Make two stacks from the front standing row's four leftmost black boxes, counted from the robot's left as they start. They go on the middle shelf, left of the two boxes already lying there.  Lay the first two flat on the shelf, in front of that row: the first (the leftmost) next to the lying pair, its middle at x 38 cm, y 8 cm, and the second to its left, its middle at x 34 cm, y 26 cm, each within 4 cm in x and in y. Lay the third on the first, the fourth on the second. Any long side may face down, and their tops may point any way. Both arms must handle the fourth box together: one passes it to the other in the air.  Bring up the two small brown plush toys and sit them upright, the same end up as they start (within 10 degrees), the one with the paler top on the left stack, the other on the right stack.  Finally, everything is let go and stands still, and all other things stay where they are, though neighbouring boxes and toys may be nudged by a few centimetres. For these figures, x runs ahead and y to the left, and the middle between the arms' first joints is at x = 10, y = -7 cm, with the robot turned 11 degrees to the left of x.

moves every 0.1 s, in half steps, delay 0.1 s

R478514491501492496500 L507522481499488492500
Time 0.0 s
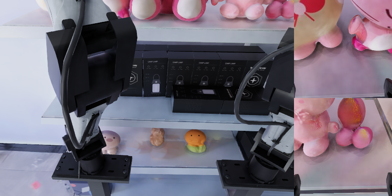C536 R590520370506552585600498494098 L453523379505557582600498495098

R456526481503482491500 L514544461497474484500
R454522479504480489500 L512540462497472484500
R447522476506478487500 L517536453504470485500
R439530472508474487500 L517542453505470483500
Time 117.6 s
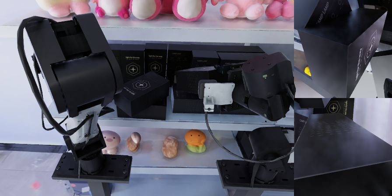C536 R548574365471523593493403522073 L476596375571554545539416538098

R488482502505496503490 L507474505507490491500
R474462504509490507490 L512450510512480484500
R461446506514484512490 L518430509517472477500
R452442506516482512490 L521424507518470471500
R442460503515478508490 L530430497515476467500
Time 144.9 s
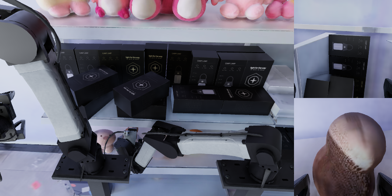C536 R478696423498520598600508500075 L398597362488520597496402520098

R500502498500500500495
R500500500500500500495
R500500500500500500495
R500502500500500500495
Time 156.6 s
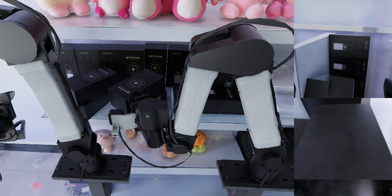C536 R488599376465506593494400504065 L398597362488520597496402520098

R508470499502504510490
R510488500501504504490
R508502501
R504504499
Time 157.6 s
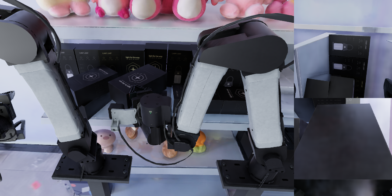C536 R490596375466504594497400503065 L398597362488520597496402520098

R550494443485500509490
R548474435485502519490
R531472456489504520490
R531474454489504522490
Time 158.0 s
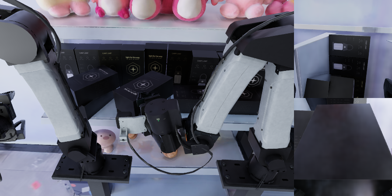C536 R496594364462512592495401511065 L398597362488520597496402520098

R534482448490502516490
R530488459494502513490
R530480459493502517490
R535484452494500513490
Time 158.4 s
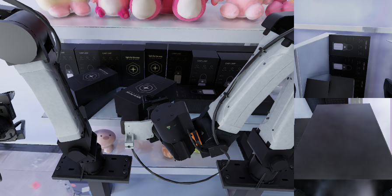C536 R499592355457515589497401515065 L398597362488520597496402520098

R541482439493496517490
R540478437490496524490
R550494445487496522490
R553504451484496525490
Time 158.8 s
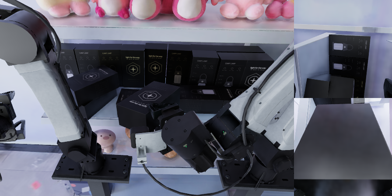C536 R504591342446520582494402520065 L398597362488520597496402520098

R555522463480496526490
R559540474477498522490
R547536490483502517490
R546542495480502515490
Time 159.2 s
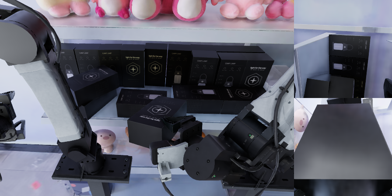C536 R512598335439527574495405531065 L398597362488520597496402520098

R550548494480502511490
R544542499485504509490
R541550503485508505490
R539554506486510500490
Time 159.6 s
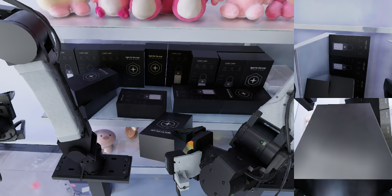C536 R518606332436537568494410543065 L398597362488520597496402520098

R548570508487510494490
R536550512495510495490
R527552516491518495490
R519556517489524496490
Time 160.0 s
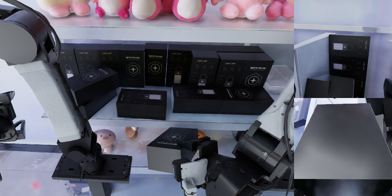C536 R523616331439548564491416553065 L398597362488520597496402520098

R510562527493532495490
R502560536497536494490
R495548556513538496490
R486536563528534495490
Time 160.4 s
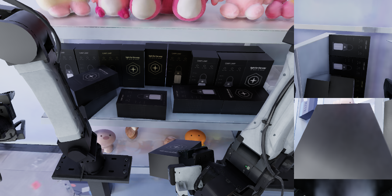C536 R523629333451556567495422562065 L398597362488520597496402520098

R485534571537530492490
R491534579545526489490
R498532585550524484490
R506528586549522480490
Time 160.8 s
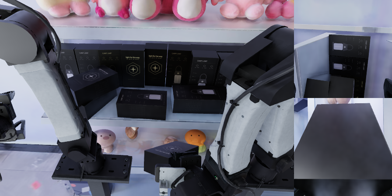C536 R519638341462552577504418557065 L398597362488520597496402520098

R513518581549520480490
R513514567541516481490
R513510555534512484490
R513508544528510487490
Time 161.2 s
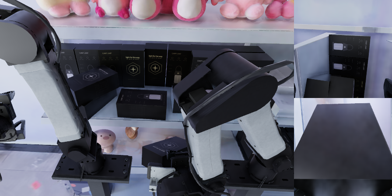C536 R516644348469546583505413550065 L398597362488520597496402520098

R517506540526510486490
R523504539526512486490
R522502537524512488490
R522502537523512490490
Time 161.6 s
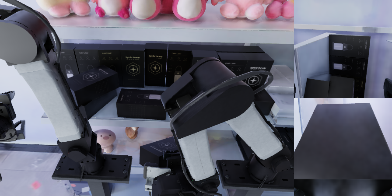C536 R514647350471545584505413549065 L398597362488520597496402520098

R522502535523512490490
R524504537522512488490
R526500532522510488490
R529496530522510488490
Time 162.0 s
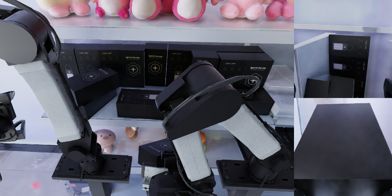C536 R513649351471545585506413548065 L398597362488520597496402520098

R531494527522508488490
R531492527522510488490
R533492527522510488490
R533492527522510488490
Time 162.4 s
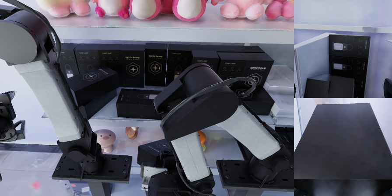C536 R513649352472544585505412547065 L398597362488520597496402520098

R528488524519508491490
R519486517517506493490
R512486512513504496490
R507490507510502498490
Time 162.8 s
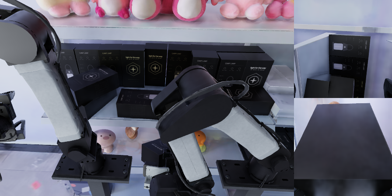C536 R516649354476540589503409542065 L398597362488520597496402520098

R503494504
hold
hold
hold
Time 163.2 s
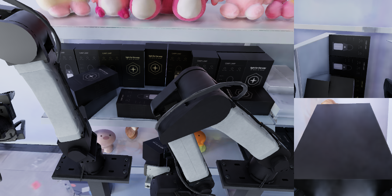C536 R517648355477537590503408539065 L398597362488520597496402520098

hold
hold
hold
R489508518508504497490
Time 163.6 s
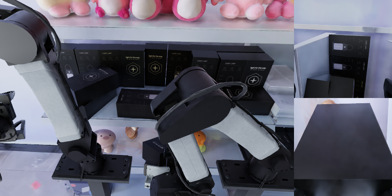C536 R517648355477537590503408539065 L398597362488520597496402520098

R478516536517508491490
R485524559524516484490
R499524571529520479490
R509520578528524475490
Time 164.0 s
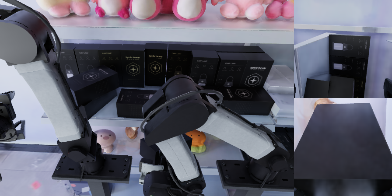C536 R513652363484529594507405531065 L398597362488520597496402520098

R513518577528524471490
R504516574522524472490
R497520571518522471490
R485522571512520474490
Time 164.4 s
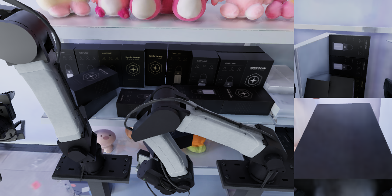C536 R515656376502517599504402517065 L398597362488520597496402520098

R473522573508516476490
R476514549503508479490
R458510541499498484490
R440508542497492492490
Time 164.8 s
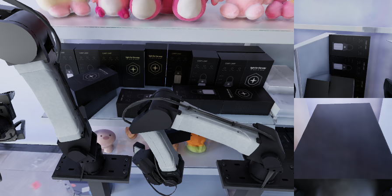C536 R513659386513511599498401511065 L398597362488520597496402520098

R423512551495488497490
R416508554498486500490
R407506554498482502490
R408504547498478500490
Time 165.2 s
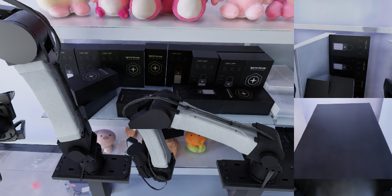C536 R504660394515509598499400509065 L398597362488520597496402520098

R400500547500474502490
R392500544503472504490
R395500537503470504490
R398500533503470504490
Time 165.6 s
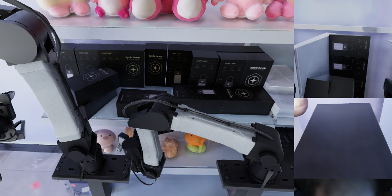C536 R494660400513506599499400506065 L398597362488520597496402520098

R403498528503470504490
R407496525505470505490
R412494522505470505490
R424492518503470504490
